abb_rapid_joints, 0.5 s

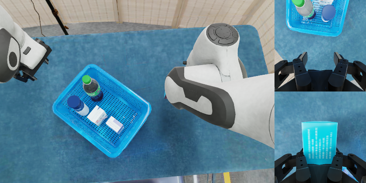R joints 1 16 3 -135 -2 150 60, 510 -219 237, -1 0 -100, -99 17 1, 46. L joints -1 13 5 -126 0 140 79, 556 293 311, 1 2 -100, -86 50 0, 58. Camera 263 -25 974, 29 -1 -96, -3 -100 0
T_ROB_R: MoveAbsJ [0.9,16.5,2.6,-134.7,-2.2,150.5,60.0], vmax, fine, tool0;
T_ROB_R: g_MoveTo 45.7;
T_ROB_L: MoveAbsJ [-0.9,13.0,4.8,-125.9,0.3,139.9,79.0], vmax, fine, tool0;
T_ROB_L: g_MoveTo 57.8;

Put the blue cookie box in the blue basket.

T_ROB_R: MoveAbsJ [17.0,12.2,4.3,-133.3,-1.6,145.4,101.9], vmax, fine, tool0;
T_ROB_R: g_MoveTo 45.8;
T_ROB_L: MoveAbsJ [-0.5,11.8,4.5,-126.5,-0.9,138.2,81.1], vmax, fine, tool0;
T_ROB_L: g_MoveTo 57.7;
